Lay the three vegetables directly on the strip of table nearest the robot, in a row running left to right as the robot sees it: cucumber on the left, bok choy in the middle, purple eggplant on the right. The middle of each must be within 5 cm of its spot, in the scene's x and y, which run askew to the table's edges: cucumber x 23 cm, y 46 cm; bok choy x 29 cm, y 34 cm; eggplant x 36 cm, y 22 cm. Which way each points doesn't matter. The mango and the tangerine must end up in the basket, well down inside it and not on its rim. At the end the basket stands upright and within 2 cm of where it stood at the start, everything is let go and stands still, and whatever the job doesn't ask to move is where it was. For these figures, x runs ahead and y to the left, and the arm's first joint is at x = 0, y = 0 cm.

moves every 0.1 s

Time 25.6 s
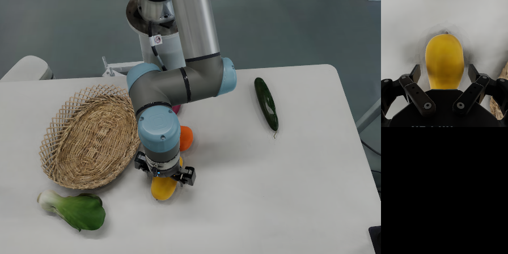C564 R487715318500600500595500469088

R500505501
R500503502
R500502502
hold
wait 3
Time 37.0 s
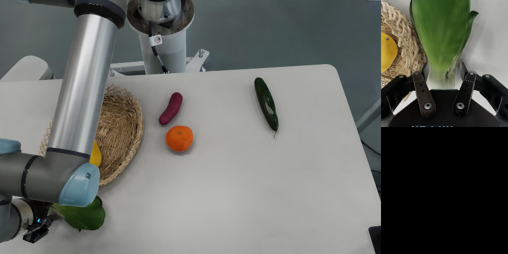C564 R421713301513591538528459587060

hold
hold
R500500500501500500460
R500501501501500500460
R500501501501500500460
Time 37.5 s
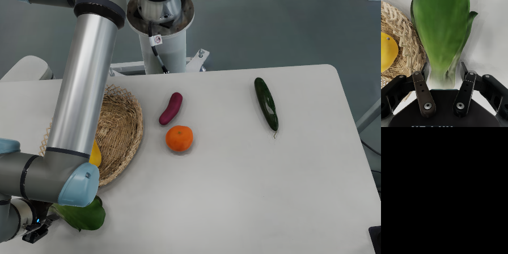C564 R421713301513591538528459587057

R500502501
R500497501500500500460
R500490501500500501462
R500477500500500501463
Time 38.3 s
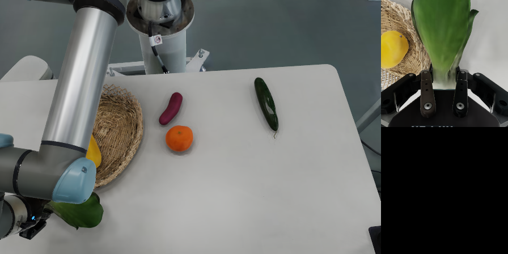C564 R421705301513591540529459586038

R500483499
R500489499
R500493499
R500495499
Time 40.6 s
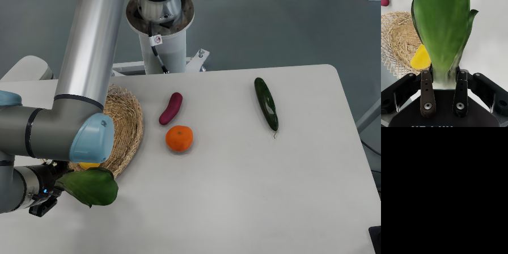C564 R434687311512591539529459586038

R590484573
R592492575
R593498576
R593504576
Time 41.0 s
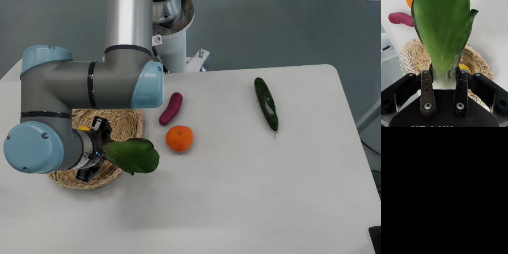C564 R456684329512591539529459587038

R593508576
R593513576
R593516576
R592521575
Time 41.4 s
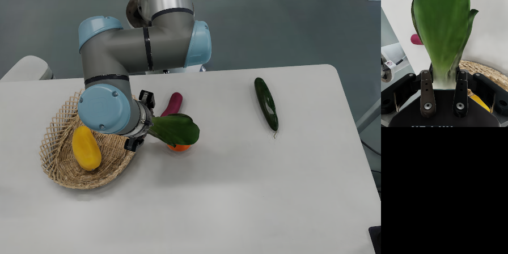C564 R479687347512591539529459587038

R591525575
R587531571
R583535568
R571539559
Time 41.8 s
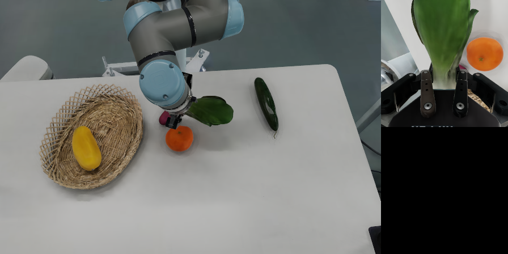C564 R500695364512591539529459587038

R562541551
R546540539
R534539529
R522535519
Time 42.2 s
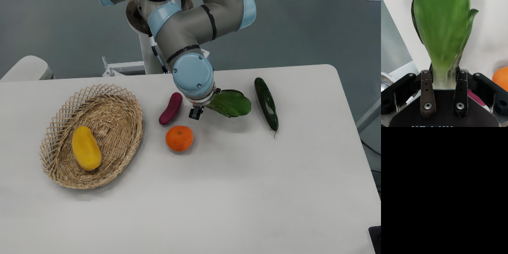C564 R513705374512591539529459587038

R513532512
R507525506
R504519503
R502512502
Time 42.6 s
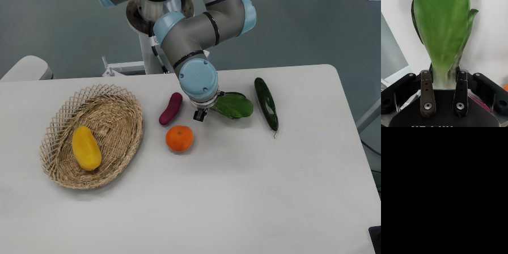C564 R515711376512591539529459587038

R501507501
R501503501
R500501500
hold
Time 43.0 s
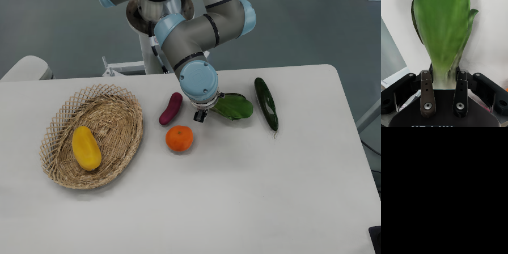C564 R515712376512591539529459587038

hold
hold
R500500500500500499526
R500500500500500499526
R500494500500500500526
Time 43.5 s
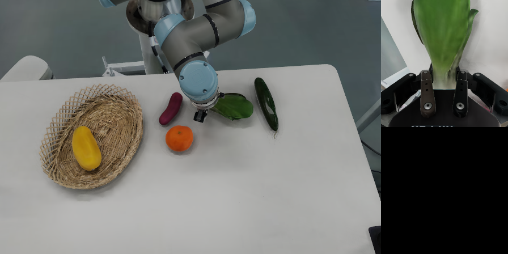C564 R515712376513591539529459587038

R500488500500500500526
R496473494497500501526
R493459488494500502512
R480450469486500504500
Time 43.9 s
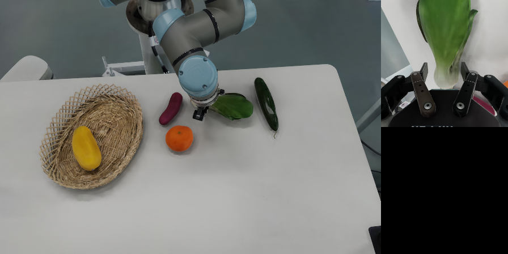C564 R515709376512592538529460587064

R468446453479500507500
R459456439473500509500
R453466431469500510500
R456482434472500509500
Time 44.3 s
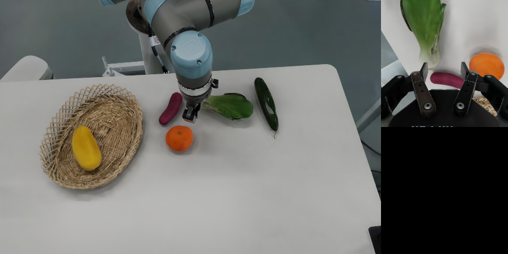C564 R506697362506598518531481593064

R459495440475500508500
R468507453483501506500
R475514464489501504500
R483516476494500503500
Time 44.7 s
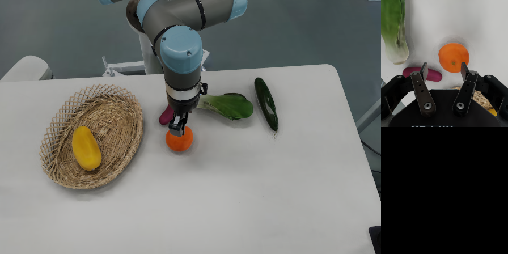C564 R498698350501600502531498595064

R488515484497500501500
R493511491
R496507495
R498504497
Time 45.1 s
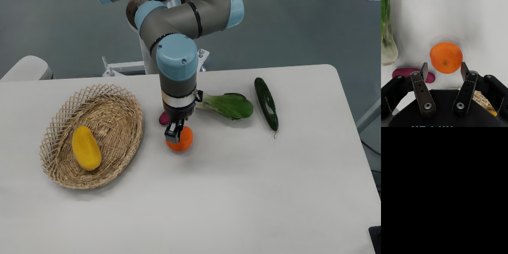C564 R496701347500600500531500595064

R499502498
hold
hold
hold
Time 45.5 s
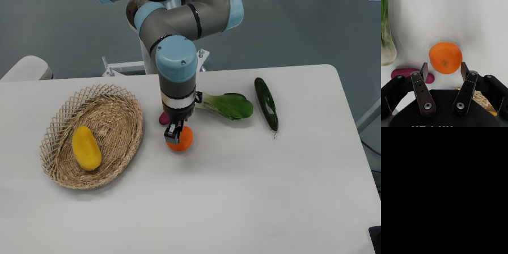C564 R495701347500600500531500595064

hold
hold
R500504500500500501524
R499509500500500500524
R499520499500500500524
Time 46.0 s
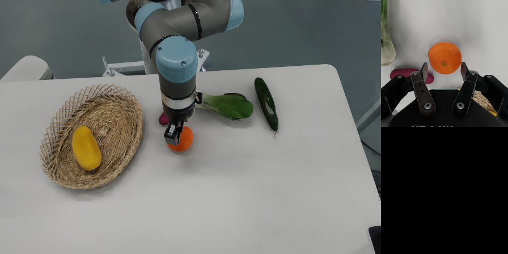C564 R495702347500600500531500595067

R499531499500500500524
R499536500500500500517
R498538500
R499534500
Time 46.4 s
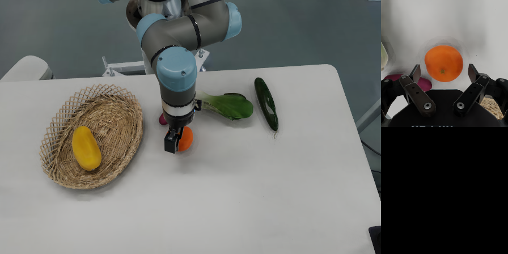C564 R495708346500600500531500595087

R499530501
R499523501
R499518501
R499512501
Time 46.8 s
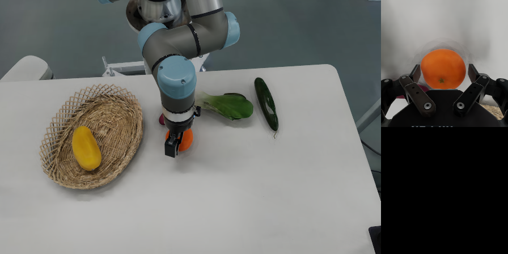C564 R495715346500600500531500595087

R499507501
R499504501
R500502501
R500501502
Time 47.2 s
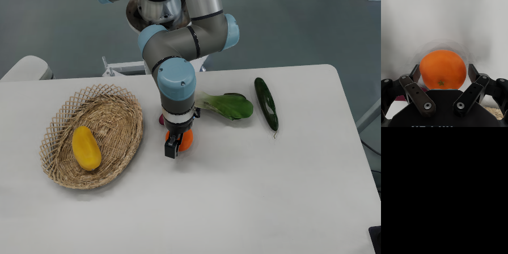C564 R495716346500600500531500595087

R500501502
hold
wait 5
R500499499500500500460
R500499499500500500460
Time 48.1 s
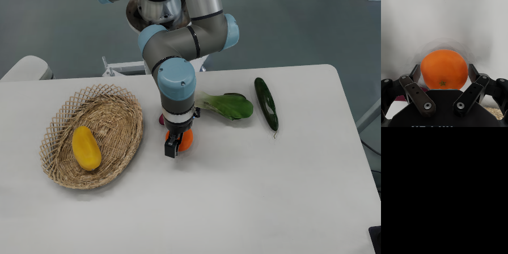C564 R495717347500600500531500595087

R500499499500500500460
hold
R500493499500500500460
R500487500500500500460
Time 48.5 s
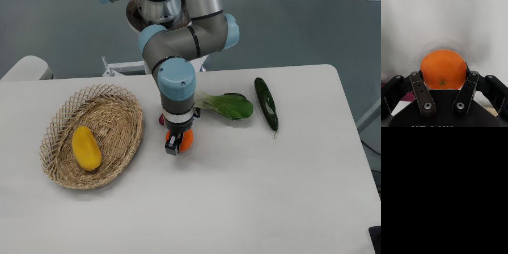C564 R495716346500600500531500595066

R500475500500500500460
R500465500500500500460
R500466500
R500469500
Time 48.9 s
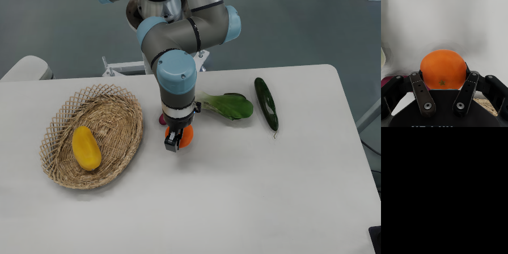C564 R495709346500600500531500595066

R500479500
R500487500
R500493500
R500497500
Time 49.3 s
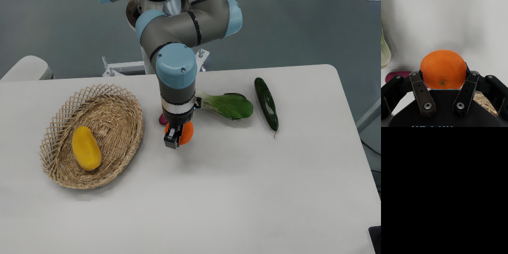C564 R495705346500600500531500595066

hold
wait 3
R498495501
R497489501
R486477503500496500490
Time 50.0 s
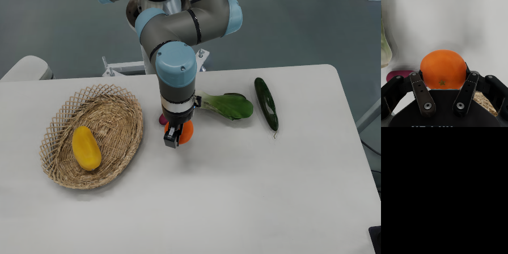C564 R495704346500600500531500595066

R475466504500493500490
R452460509500487500490
R431458513500482500490
R412465517500476500490
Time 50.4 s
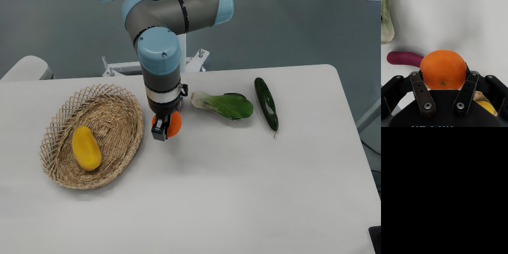C564 R487697348500600500524500597066

R398473519500473500490
R395490520500472500490
R396505521500472500490
R416524518500478500490
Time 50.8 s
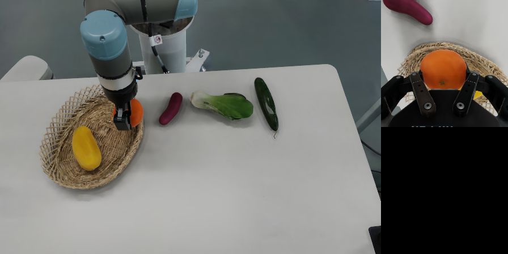C564 R460691352500600500500500600066

R436539514500485500490
R459547510500491500490
R477550506501495500490
R488545504
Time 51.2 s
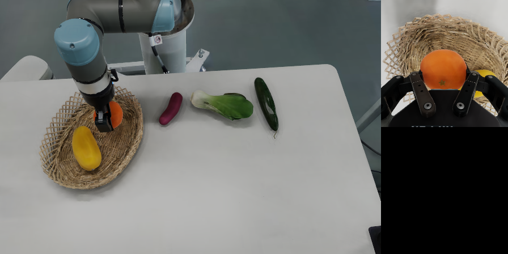C564 R448701354500600500489500599066

R494539503
R497530502
R498523502
R499515501
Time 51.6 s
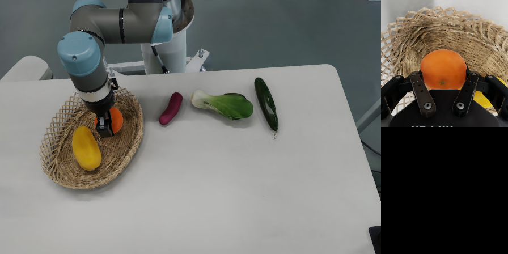C564 R447708355500600500489500599066

R500510501
R500506501
R500504501
R500503501
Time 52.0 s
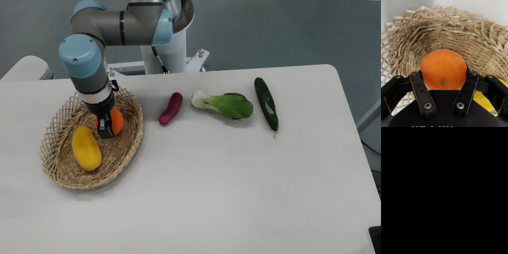C564 R447710355500600500489500599066

R500503501
R500502501
hold
hold
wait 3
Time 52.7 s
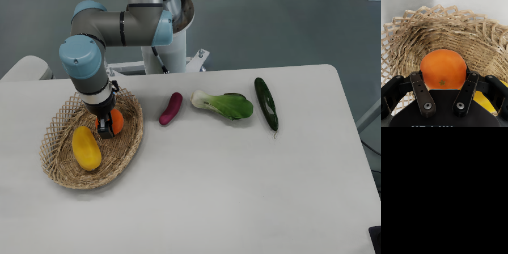C564 R447710355500600500489500599066

R500500500500500500522
R500499500500500500522
R500494500500500500522
R500489500500500500522
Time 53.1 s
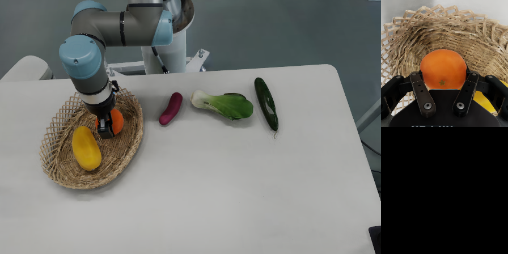C564 R447710355500600501489499599073

R500474500500500500522
R500460499499500500508
R500444500
R500432501
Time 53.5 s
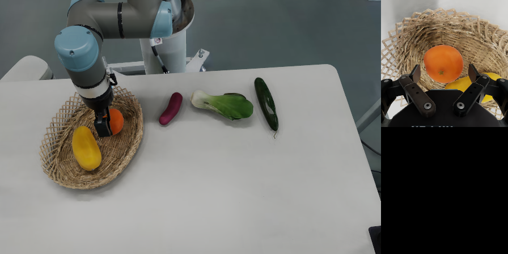C564 R447702355500600501489499599088

R502433507
R503437512
R504451517
R506463521
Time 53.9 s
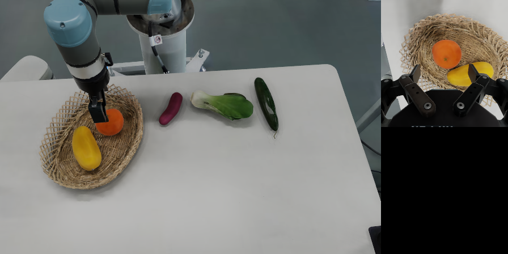C564 R448688358500600500489500599088

R505475519
R505484516
R503491512
R502495507
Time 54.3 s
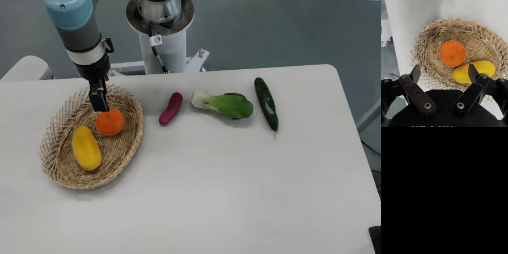C564 R449683362500600500489500599088

R501497504
R501498502
hold
hold
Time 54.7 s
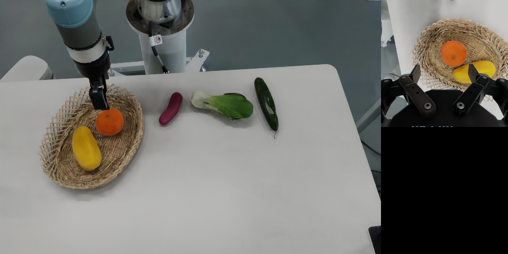C564 R449682362500600500489500599088

hold
hold
hold
hold
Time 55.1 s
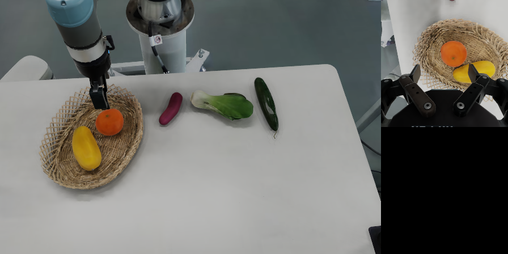C564 R449682362500600500489500599088

hold
hold
hold
hold
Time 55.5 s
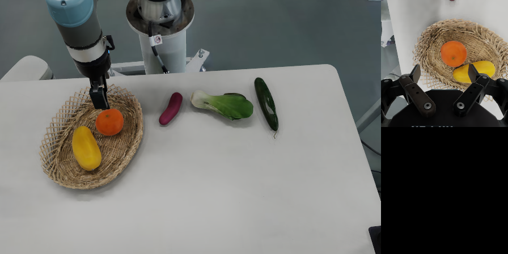C564 R449682362500600500489500599088

hold
hold
hold
hold
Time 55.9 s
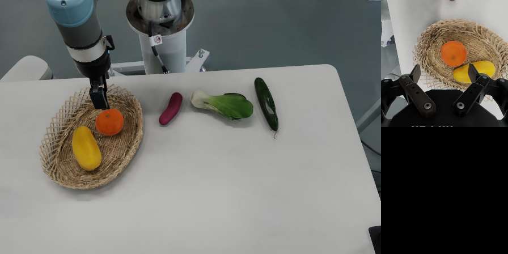C564 R449682362500600500489500599088

done
